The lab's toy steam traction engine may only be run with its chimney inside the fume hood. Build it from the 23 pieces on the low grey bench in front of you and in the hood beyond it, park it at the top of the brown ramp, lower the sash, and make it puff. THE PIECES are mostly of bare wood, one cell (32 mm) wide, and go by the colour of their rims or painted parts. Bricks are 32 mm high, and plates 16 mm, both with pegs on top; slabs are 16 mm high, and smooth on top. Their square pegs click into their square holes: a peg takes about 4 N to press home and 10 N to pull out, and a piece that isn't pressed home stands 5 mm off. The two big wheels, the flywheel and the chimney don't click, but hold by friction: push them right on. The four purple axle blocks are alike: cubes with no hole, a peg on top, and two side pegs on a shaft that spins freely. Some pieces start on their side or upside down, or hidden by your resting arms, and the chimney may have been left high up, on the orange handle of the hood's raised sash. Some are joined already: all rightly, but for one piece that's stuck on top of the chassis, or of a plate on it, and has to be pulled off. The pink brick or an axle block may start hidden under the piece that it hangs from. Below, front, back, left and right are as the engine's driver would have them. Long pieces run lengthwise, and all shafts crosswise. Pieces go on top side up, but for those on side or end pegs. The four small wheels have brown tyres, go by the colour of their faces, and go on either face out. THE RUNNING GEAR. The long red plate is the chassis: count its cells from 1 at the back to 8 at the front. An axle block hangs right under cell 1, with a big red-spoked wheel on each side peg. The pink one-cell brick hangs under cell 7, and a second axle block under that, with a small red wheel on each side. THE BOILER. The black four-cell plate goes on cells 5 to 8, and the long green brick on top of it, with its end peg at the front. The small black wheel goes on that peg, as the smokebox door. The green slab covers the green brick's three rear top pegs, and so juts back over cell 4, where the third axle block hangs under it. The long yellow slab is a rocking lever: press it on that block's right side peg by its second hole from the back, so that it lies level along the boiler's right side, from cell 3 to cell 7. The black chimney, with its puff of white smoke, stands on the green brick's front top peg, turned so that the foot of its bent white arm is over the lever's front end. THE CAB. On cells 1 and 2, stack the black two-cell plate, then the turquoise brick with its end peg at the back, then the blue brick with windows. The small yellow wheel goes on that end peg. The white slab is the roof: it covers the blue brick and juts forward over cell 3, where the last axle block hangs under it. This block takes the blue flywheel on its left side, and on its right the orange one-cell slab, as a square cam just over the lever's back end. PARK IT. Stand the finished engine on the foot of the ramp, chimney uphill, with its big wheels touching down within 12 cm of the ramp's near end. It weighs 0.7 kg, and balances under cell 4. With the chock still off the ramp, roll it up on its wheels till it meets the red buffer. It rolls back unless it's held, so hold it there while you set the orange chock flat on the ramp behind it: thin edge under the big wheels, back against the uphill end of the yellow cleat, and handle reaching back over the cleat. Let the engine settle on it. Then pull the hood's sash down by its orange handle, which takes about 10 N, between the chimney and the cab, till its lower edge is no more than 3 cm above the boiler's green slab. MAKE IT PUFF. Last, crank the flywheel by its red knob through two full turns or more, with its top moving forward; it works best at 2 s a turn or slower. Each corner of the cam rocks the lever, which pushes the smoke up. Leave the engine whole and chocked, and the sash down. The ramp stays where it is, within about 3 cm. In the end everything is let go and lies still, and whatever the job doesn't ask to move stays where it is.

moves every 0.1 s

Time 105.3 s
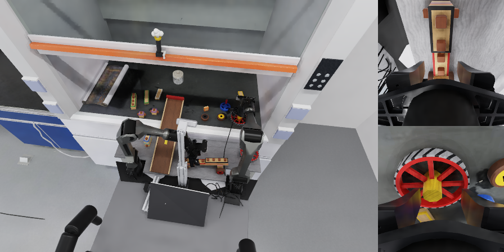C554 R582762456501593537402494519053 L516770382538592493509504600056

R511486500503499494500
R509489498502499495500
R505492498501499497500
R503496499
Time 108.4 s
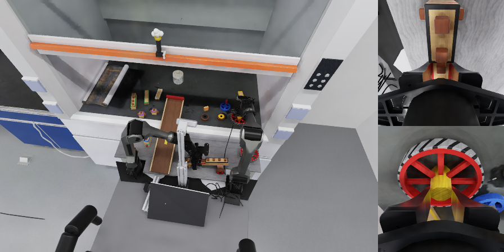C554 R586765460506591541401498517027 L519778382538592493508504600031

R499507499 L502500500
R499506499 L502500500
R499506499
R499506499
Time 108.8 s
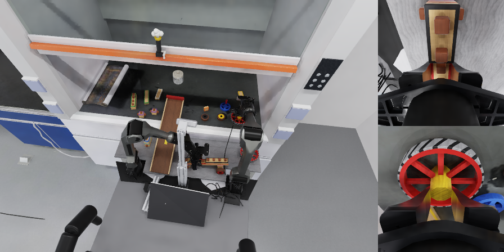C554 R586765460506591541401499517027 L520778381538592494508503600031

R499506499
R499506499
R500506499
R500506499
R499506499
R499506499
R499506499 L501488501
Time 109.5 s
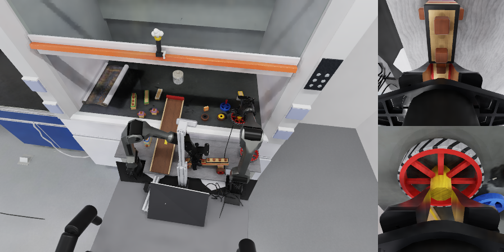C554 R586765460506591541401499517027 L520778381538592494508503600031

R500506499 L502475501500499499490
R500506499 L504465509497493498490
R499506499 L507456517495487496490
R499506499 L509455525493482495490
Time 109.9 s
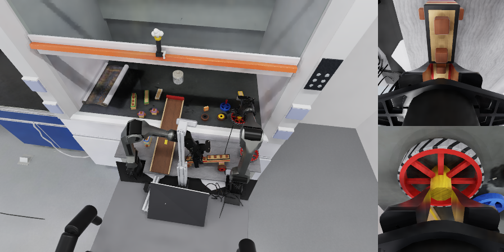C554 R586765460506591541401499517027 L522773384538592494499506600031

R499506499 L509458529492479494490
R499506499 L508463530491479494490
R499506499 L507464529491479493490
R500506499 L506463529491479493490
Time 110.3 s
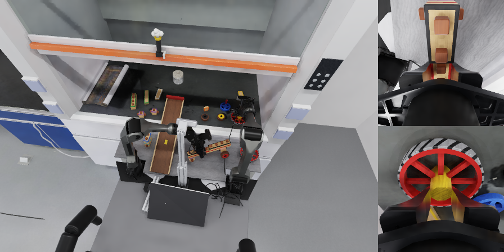C554 R586765460506591541401499517027 L524766394542591497475515596031

R500506499 L506462529490478492490
R500506498 L505461529490478492490
R499506499 L504461530490479491490
R499506499 L503460530491479491490
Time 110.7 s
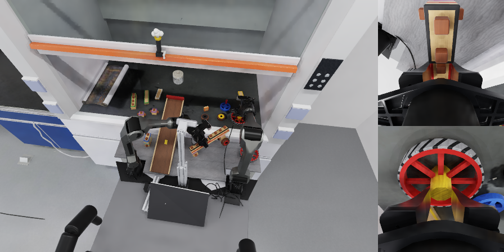C554 R586765460506591541401499517027 L526760404547588500453526584031

R499506499 L502459531491479491490
R500492498499500501490 L500458531491479490490
R500478498500500500490 L499458531491480490490
R493468490501502504490 L498459529491481490490
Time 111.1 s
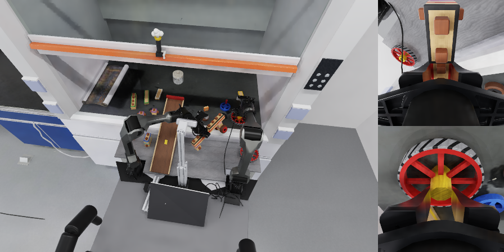C554 R586765459506592539401499517027 L526754415551586503435536567031

R487459482503503508490 L497458527492482490490
R486458484505503509490 L497463520494487491490
R482458480507504512490 L497464518495488491490
R479461475506504514490 L496464518495488491490
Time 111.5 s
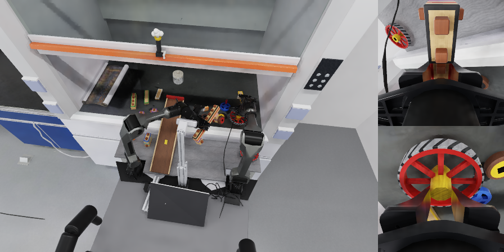C554 R582757454499591541402490520027 L526749423554584506426544551031

R476463471506504515490 L496462519495488490490
R473464470507504516490 L495462519495488490490
R471465469507503517490 L495462518496489490490
R472467471507503517490 L495463516496490491490
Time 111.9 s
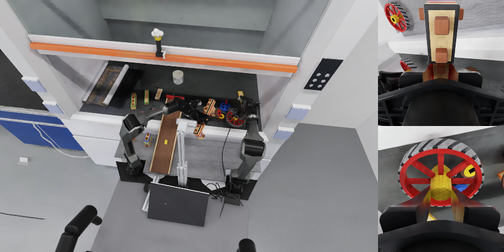C554 R574749444488588546406475523027 L525745430557582509422551537031

R470468471507502518490 L495464514497491491490
R468469471507501518490 L494465512497491491490
R468471472507501518490 L494466511498492491490
R467471472507500518490 L496469506499496492490
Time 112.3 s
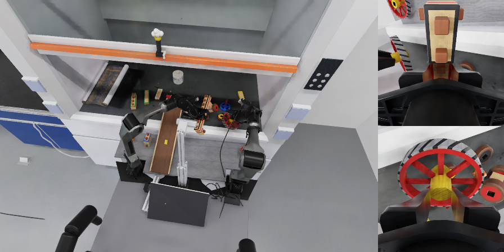C554 R566742434476583551412459524027 L523742434559580511420555525031

R466471471508499519490 L498470501501499493490
R466472473508499519490 L499472498502500494490
R464473473508498519490 L499473497502501494490
R463473473508497519490 L499474497503501494490
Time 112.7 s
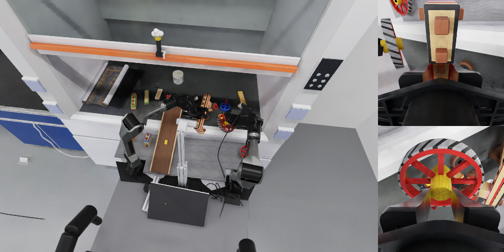C554 R558736425464574557420445522027 L523741435559580511421556523031

R464473474508497519490 L499474498503501495490
R465474475508496519490 L499478498503501495490
R467475477508496518490 L500485499502501497490
R469477480507496516490 L500494500
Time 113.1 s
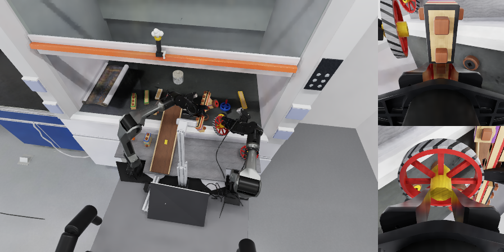C554 R550731416454564561428433517027 L523735434563577513423559525031

R476480488505496513490
R479482491504496512490
R479482491504496512490
R479482491504496512490
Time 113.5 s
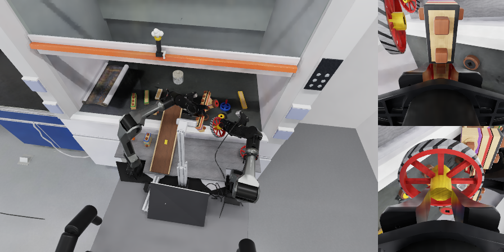C554 R546729412450559563432428514027 L523735434563577513423559526031

R480482492504496512490
R483484495503497511490
R483485496503497510490
R483485496503497510490
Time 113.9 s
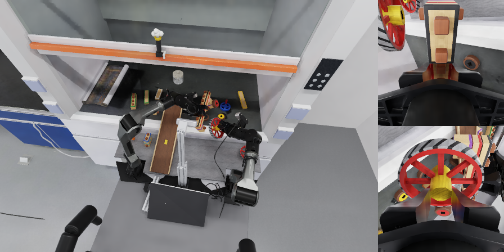C554 R544728409448556564434426512027 L523735434563577513423559526031

R482485497503496511490
R481485497503496511490
R484484499503497510490
R486485501503497509490
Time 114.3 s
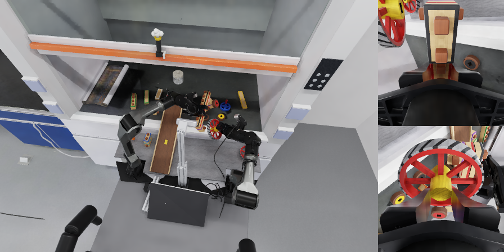C554 R542728407445554564436424510027 L523735434563577513423559526031

R489485503503498508490
R489485503502498508490
R489485503502498508490
R490485503502498508490
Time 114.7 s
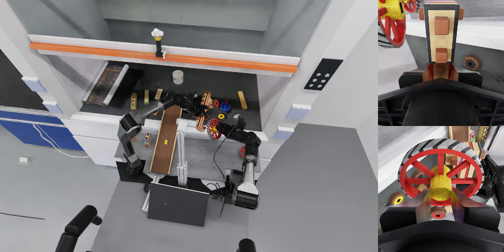C554 R541727407444552564437423509027 L523735434563577513423559526031

R491486503502498507490
R493489502502498505490
R495494502501498503490
R498498501
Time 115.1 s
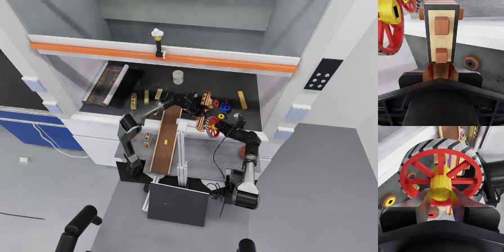C554 R539724408441548565441419507027 L523735434563577513423559526031

hold
hold
hold
hold
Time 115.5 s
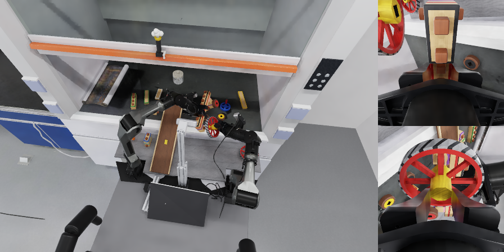C554 R539724408440548564441419506027 L523735435563577513423559526031

hold
hold
hold
hold
R495501500
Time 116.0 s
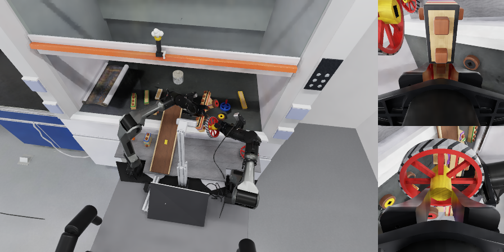C554 R539724408440548564441419506027 L523735435563577513423559526031

R490501501
R489503502
R493507505
R496508505500503499490
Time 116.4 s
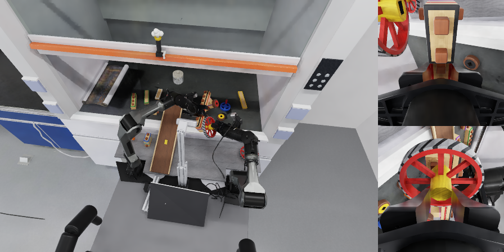C554 R534724408438547563442418505027 L523735435563577513423559526031

R498509505499503499490
R500508505500503499490
R500508505500503498490
R501507504500503498490
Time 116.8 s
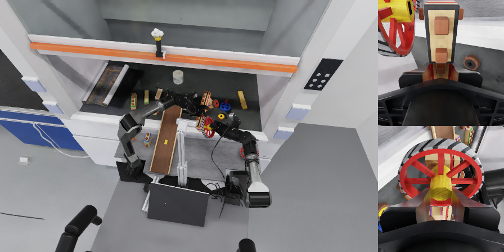C554 R533726409438547563443418506027 L523735435563577513423559526031

R502506504500503498490
R503506504501502498490
R504506505501502498490
R504506505502502498490
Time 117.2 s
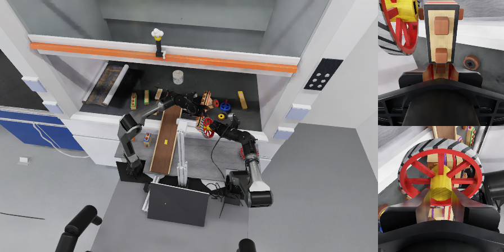C554 R533727409439548563443418507027 L523735435563577513423559526031

R503504505502502498490
R502504504502502498490
R502503504502502498490
R502504504
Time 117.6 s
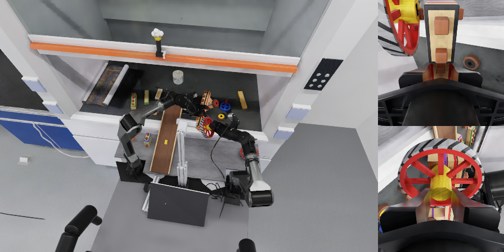C554 R532727410439548563443418507027 L523735435563577513423559526031

R502504503
R501505502
R501505502
R499508500499500498490 L505492496499499497490
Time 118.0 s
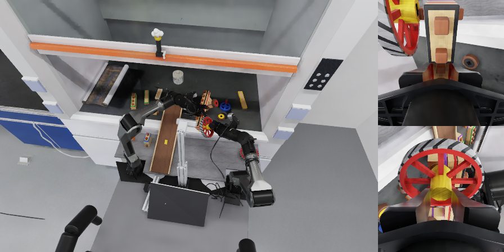C554 R532728410439547564443418507027 L522735435563577513423558526031

R498512498497499498490 L509484494498499493490
R497515496496499498490 L513478491497498490490
R495518494494498498490 L516471489496497488490
R496517495494498498490 L516472490496497488490
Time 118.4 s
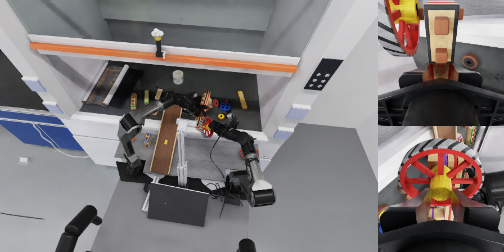C554 R531728410439548564443418507027 L522735435562577513423558527031

R497517494495498498490 L516473490496497488490
R497517495495498498490 L516472490496497488490
R498514496497498498490 L513478492496497490490
R499511497498499498490 L510483494497497492490
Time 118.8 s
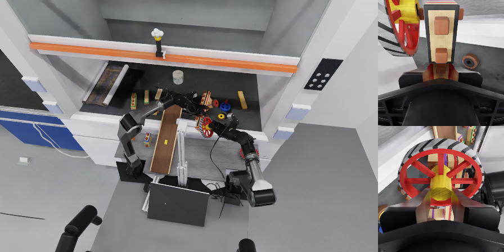C554 R531728410439548564443418507027 L522735435562577513423558528031

R500509498 L509486495497497494490
R501508499499500498490 L507488495497497495490
R501507499 L506490496498498495490
R502506500500500498490 L505492496498498496490
R502504500 L504494497499498497490
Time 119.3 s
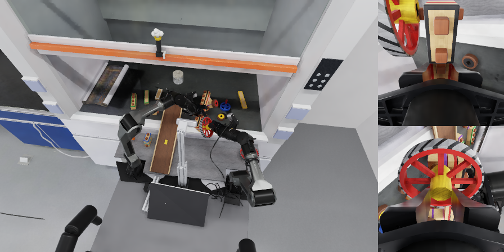C554 R531728411439548564443418507027 L522735435562577513423558527031

R503503500501501498490 L502496498499498498490
R503502500 L501498498499499499490
R503502500 L502497498
R503502500 L502497498
R503502500 L502497498
R502502500 L502497498
R502502500 L502497498
R502502500 L502497498
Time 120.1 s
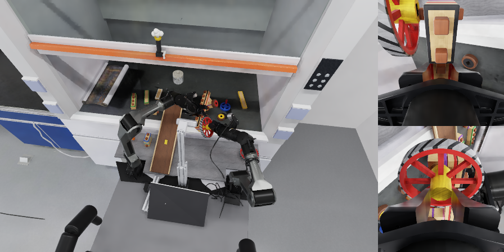C554 R531728411440548564443418507027 L522736436562577513423558526031

R503502501 L501497498
R502501501 L501497498
R502501501 L501497498
L501497498
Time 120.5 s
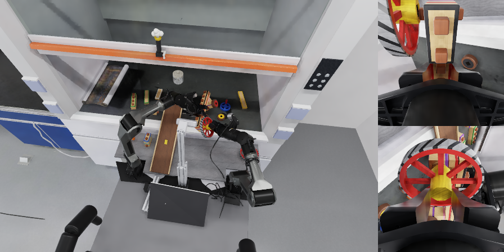C554 R532728411440548564442419507027 L522736435562577513423558526031

L501497499
L501497499
L501497499
L501497499
L501498499
R496507498498499500490 L506489497499499495490
R491515497496497500490 L511480494498498491490
R491517497492494501490 L515473492497497488490
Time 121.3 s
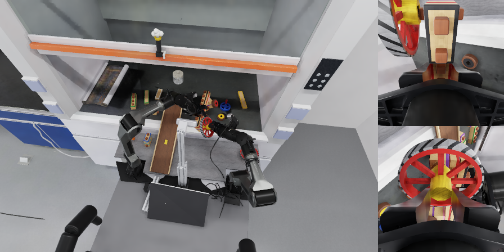C554 R532729411441548565441419506027 L522736436562577513423558527031

R490517495488490502490 L519466489495496485490
R490517494489491502490 L518467488495496486490
R490516492490493502490 L517469488495496486490
R490518490492497501490 L517469488494496486490
